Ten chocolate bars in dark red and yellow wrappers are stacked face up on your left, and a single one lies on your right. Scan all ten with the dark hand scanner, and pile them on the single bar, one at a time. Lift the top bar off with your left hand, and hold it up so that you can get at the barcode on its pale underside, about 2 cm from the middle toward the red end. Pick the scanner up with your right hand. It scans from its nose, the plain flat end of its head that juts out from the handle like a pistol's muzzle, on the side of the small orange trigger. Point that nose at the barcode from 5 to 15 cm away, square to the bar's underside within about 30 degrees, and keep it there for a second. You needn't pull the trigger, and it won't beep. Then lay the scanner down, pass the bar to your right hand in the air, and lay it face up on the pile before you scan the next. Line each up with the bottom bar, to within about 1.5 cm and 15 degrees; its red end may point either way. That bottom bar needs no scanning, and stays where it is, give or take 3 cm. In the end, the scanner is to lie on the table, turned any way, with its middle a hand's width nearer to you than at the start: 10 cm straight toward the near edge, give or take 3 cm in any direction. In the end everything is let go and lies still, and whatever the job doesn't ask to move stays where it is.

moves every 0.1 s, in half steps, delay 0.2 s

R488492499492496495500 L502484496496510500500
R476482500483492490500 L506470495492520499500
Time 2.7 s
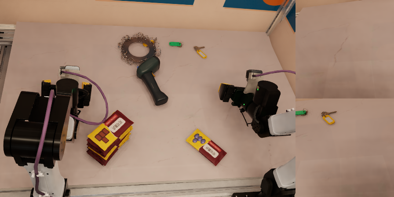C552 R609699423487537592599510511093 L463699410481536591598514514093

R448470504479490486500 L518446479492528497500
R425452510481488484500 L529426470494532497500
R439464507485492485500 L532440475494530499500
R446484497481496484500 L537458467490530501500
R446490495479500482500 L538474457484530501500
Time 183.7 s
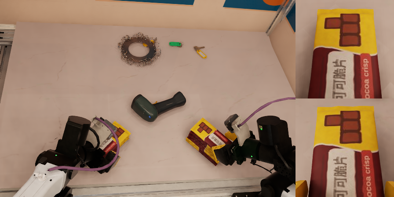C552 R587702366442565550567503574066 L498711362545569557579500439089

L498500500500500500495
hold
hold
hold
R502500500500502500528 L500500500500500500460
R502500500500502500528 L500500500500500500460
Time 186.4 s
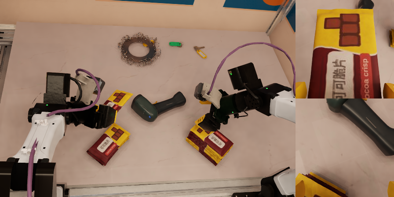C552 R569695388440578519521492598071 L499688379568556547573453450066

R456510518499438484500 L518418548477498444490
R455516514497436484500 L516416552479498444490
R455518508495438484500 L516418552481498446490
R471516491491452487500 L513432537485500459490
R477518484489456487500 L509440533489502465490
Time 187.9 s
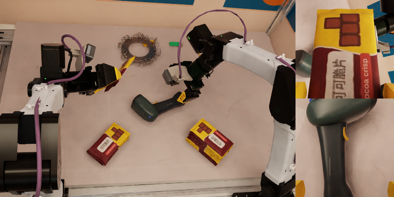C552 R552697408453588490454486588071 L503671395587527542541414471066

R502520476489492491500 L500488502
R504518474489492491500 L500496500
R504518474489494491500
R504518476489494493500
R504518476489494493500
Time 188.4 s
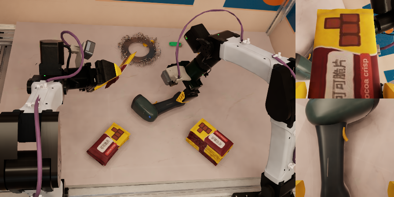C552 R551698409454588488451486586071 L503669395588525540539413470066

R504516478491496493500
R503508486494498496500
R503502492
hold
hold
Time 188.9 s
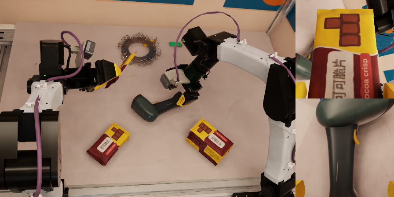C552 R551700406458589483449492586071 L503669395588525540538413470066

hold
R498520500
R494540499
R490562499
R486578499500500500500
R484580503
R483576507
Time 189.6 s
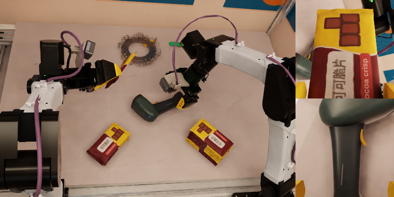C552 R551704404459589482448494585071 L503669395588525540538413470066

R483560511506502504500
R485548511506502504500
R487530511506502504500
R491518507504502504500
R494514505504504502494
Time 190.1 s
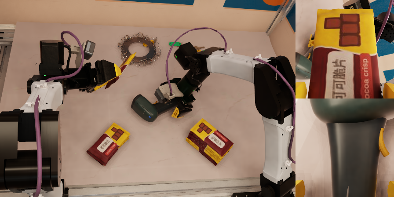C552 R550716404460589481447494585071 L503669395588525540538413470066

R496514504502504502494
R496514502
R496512502
R498510502
R498506502
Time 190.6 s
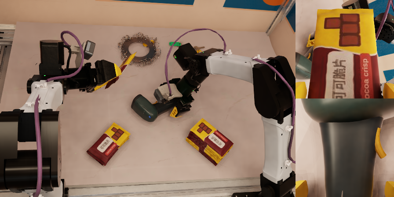C552 R549717405459589482447492585066 L503669395588525540538413470066

R498504502500500500494
R498502500500500500494
hold
hold
hold
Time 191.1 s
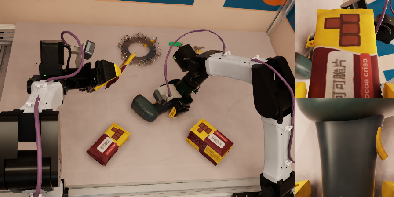C552 R549718405458589483448492585060 L503669395588525540538413470066

hold
R502498498500500500494
R502500498500500500494
R502500498
R500498500
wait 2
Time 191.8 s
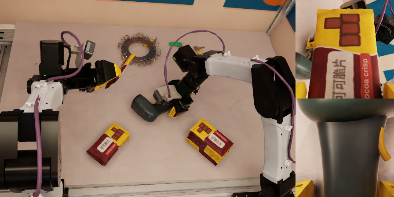C552 R549718404458589483448492585055 L503669395588525540539413470066

R500496502500500500460
R500496502500500500460
R500498500500500500463
R500498500500500500463
R500498500500500500463
R500482498
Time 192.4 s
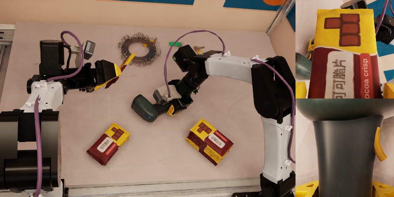C552 R549718405458589483448492585038 L503669395588525540539413470066

R500466496
R501438488505494506490
R502408480513488511490
R501382470520480520490
R499364462528474528490
R496366455529470533490
R494376449529468535490
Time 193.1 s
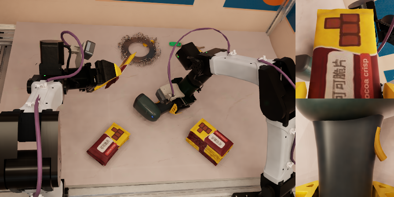C552 R550711402457589485445488583038 L503669395588525540539413470066

R490394451525470532490
R486406455523472532490
R482426470516478527490
R482444480510484523490
R483456488506488519490
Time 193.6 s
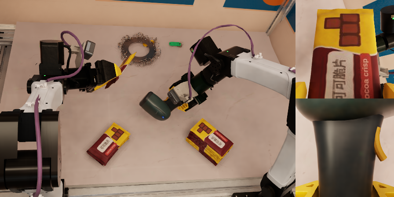C552 R552695395449586492437470571038 L503669395588525540539413470066

R485460491505490516490
R485460491505492516490
R485460491505492516490
R487462493505494516490
R488470495505496512490
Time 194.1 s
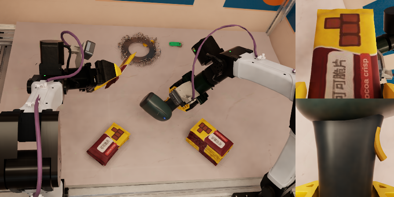C552 R552693394447584491435467568038 L503669395588525540539413470066

R492484497501498508490
R496498502
R498504504
R500506504
R499506506
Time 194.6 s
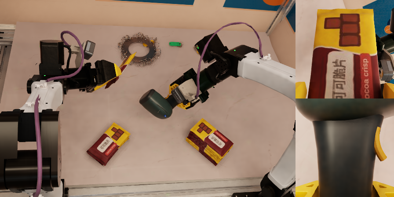C552 R550689393442581491436462566038 L503669395588525540539413470066

R499506506
R500506504
R502506502
R502506502
R502506502
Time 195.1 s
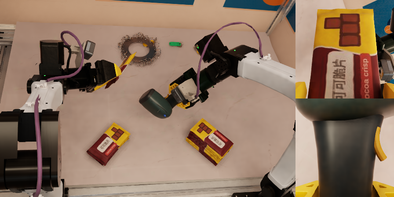C552 R550688393441581491436461566038 L503669395588525540539413470066

R502506502
R502506502
R502506502
R500506500
R500506500
R500506500
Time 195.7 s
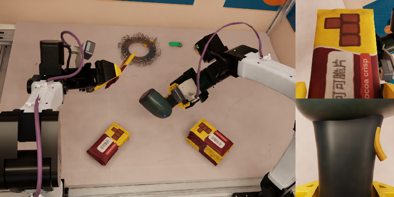C552 R550688393441580491436461566038 L503669395588525540539413470066

R502506502
R502504502
R502504500
hold
hold
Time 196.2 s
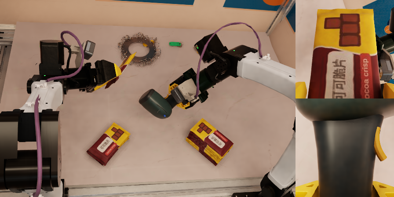C552 R550689393442581491436461566038 L503669395588525540539413470066

hold
R499514508497506494490
R499528516491510489490
R497552532485516485490
R496564546485520483490
R496540542491516487490
R496538544493518487490
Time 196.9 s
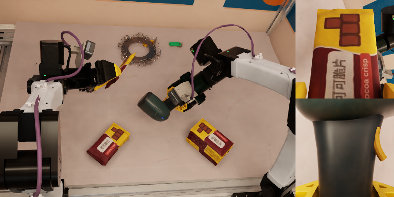C552 R550696394446583487436469571038 L503669395588525540539413470066

R496540550493518487490
R496530546497516490490
R500546544493518487490
R502552542491520485490
R501538540495516490490
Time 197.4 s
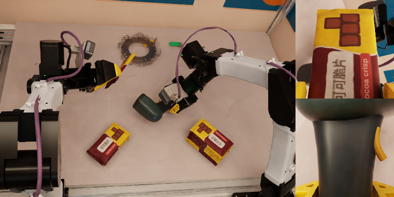C552 R548708399451586483439481577038 L503669395588525540539413470066

R503536536493518487490
R504530528491520485490
R502522526495516488490
R504520518497512490490
R507512513499508492490 L508508499508504505490
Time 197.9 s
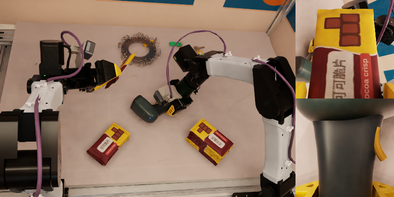C552 R548717404455588482445489583038 L503669395588525540539413470066

R507512511499506492490 L516518497513510511490
R507512509499506492490 L522528498522520520490
R507512509499504492490 L528536498528526526490
R509512509499504492533 L532536497532530529490
R509510509499504492533 L533536493533532531490
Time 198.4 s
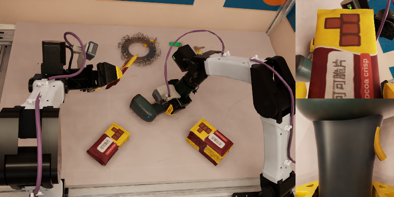C552 R547718405456588482447490584038 L505671396589527538542417462066

R512498505499504492529 L533538491535534533490
R514482505501502494500 L533538491533534533490
R522456502 L533538489533534533490
R530432499 L535538487531534533490
R539410493494506499500 L533536487529530531490
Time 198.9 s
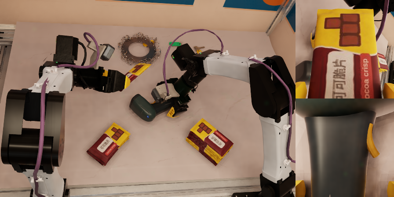C552 R547718407456588484448490585070 L510677397589537528546437437066

R543390490492508505500 L531532489526528528490
R540382483491510511500 L525528490522524524490
R532370479488512519523 L525524492520524524490
R527368470484514523523 L527524492520524524490
R521376468482514525511 L527522492518522522490
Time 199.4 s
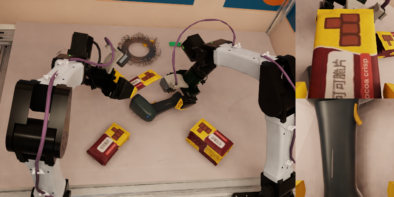C552 R553708409455588484454493588076 L516681397586547521542459419066

R517376463480516526500 L527522490518522522490
R514372457479516528500 L527522492518522524490
R510376457480516526500 L527518492516522523490
R486378449479518528500 L529518494518524524490
R463382443479520532500 L531520493520526526490
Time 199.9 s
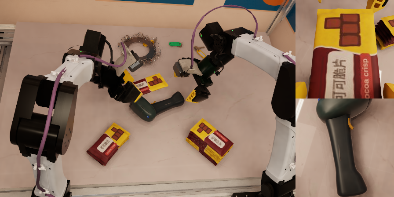C552 R558692408444581482465496593092 L521683398581556517535478409066

R463404445479516528500 L525520492514522523490
R450438448482516527500 L527518492512520521490
R442474455482514525500 L527516492510516519490
R449486463486510521500 L523514492507512515490
R454486476494506520500 L515514489501508510490
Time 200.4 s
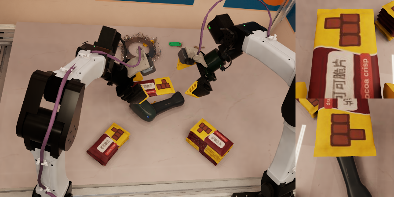C552 R554680403433572482478503597092 L527684399576564515523495403066

R461482487502504518500 L505512490496504506490
R471480485503500514500 L501512492494502505490
R471480483505498512500 L503510490494502503490
R471480483505496512500 L503508490494502503490
R473486482503496512500 L503508490
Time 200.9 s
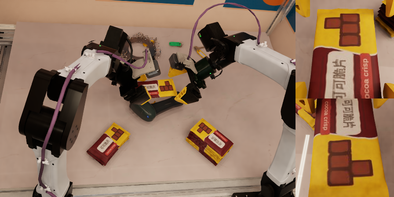C552 R547684401430569482483508598092 L528685400573566515520500402066

R478488480503496510500 L503506492
R482490480503496510500 L503502494
R482490480501496508500
R479490482501496508500
R477492482503496508500
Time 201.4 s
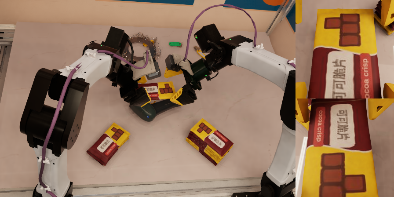C552 R544685401428568483483507598092 L529686398572568512519497402066

R481492482501496508500
R487492483501496506500
R491488485501496506500
R493490485501496506500
R493490485501496506500
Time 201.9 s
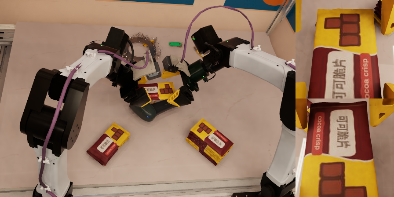C552 R542686400428567483483506598092 L529686398572568512519497402066

R493490485501496506500
R493488485501496506500
R495482490501498506500
R497480494501498506500
R498480498
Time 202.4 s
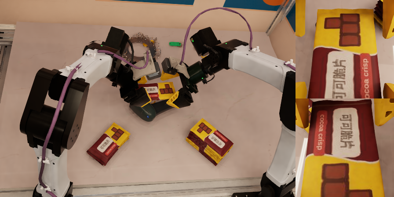C552 R542687399428567482482506598092 L529686398572568512519497402066

R500484498
R500490500
R502496502
hold
hold
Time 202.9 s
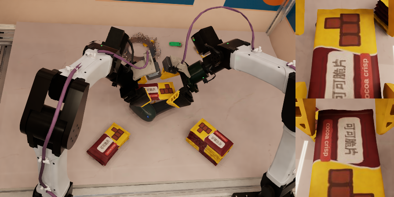C552 R541685398426565482481505598092 L529686398572568512519497402066

hold
R502502502500500498460
R502500502500500498460
R500500502500500498460
R500500500500500498460
R500500500500500498460
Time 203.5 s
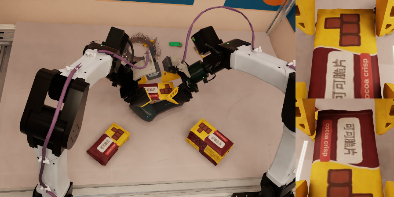C552 R541685398426565482481505598066 L529686398572568512519497402066

R502500500500500498460
R500500500 L498500502500498498529
R500500502 L498500502500498498529
R506500503 L486494497502500498525
R512502501 L475488490
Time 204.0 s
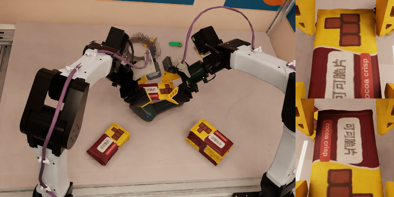C552 R541685398426565482481505598066 L529686398572568512519497402080

R531506487 L453490468500490500500
R547506472 L434494448498480500500
R545504472 L442498449498482500500
R545502464500508500490 L446510451498476502500
R544504456500514502490 L446526451498468502500
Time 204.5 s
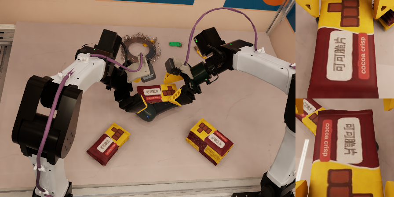C552 R545685396427566482481505598066 L523684394572568516523498403093

R546510450500520502490 L439538443494464503500
R544506458504526502490 L439534445496458504500
R541504467506532503490 L440532453500456502500
R538508473506534501490 L444540453498458502500
R536510473504538500490 L444546453498456504500
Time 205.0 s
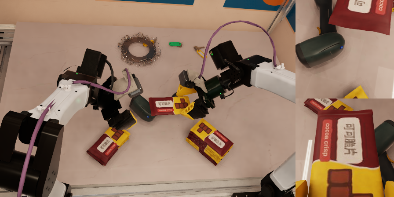C552 R553684384426565486488507599066 L514688381568568526538498408093

R535512471504538500490 L444550455498456504500
R534514473504538498490 L446552455498456504500
R533512467504538498490 L446556455498454504500
R533514465504540498490 L445560457498452504500
R533516469504538498490 L451560462496456504500
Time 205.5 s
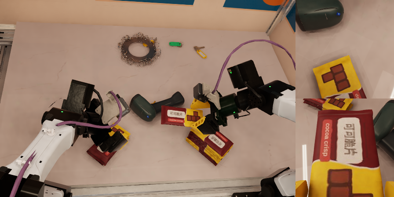C552 R562685374424566501507506600066 L506695369560569540557498418093

R535518465504542500490 L458558472496458504500
R539520465504546498490 L468554479496462504500
R532520475502540498490 L475548486496470504500
R532520483500540498490 L478532498498476502500
R533528487496540496490 L483518507500482502500
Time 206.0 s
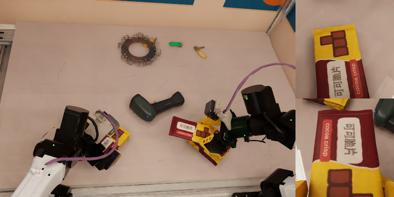C552 R568685362425565516525504597066 L499704360549570552573499432093

R536536483497538494490 L488516505500488502500
R533530487499536494490 L490516503500490502500
R528528498499532494490 L490516503500492502500
R524530506499532494490 L490516503500494502500
R521532510501530494490 L492512501
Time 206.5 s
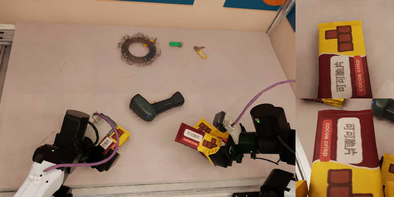C552 R572685354427563526537504593066 L498705361546570555577499437093

R519532510501528494490 L496506504
R519528510502528496490 L498502504
R517524512504528498490
R515522513504526498490
R512518519504522498490
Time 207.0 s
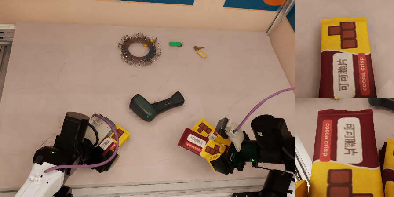C552 R574688351431565531545505589066 L497706361544570556579500438093

R510514523504520498490
R508512523506516499490
R506510521506514499490
R504510520506512501490
R502510518506512501490
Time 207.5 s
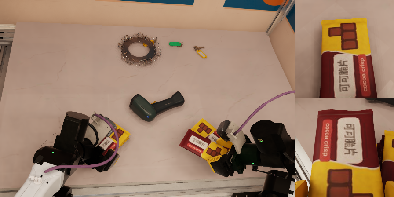C552 R575689351433566534550505587066 L497706361544570556579500438093

R501506516506508501490
R497496514506506504490
R493490511505504506490
R493490507504502504490
R496494506
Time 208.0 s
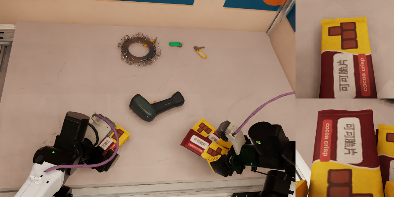C552 R577692352436567538553503585066 L497706361544570556579500438093

R496496502
hold
hold
hold
hold
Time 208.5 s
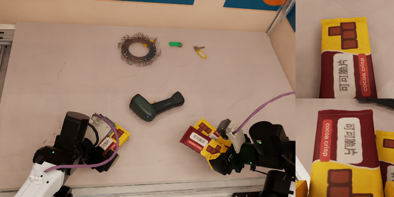C552 R576690353435565540554503584066 L497706361544570556579500438093

R513504513500504500490 L502506500500498500500
R528504528500510500490 L502512500
R537508539500512502490 L504516504500494500500
R537512533500508502490 L505514506502494500500
R530520523500500502490 L505510510504492500500
R523522518500496504490 L503508514506490499500
R515528513502496504490 L503508516506490499500
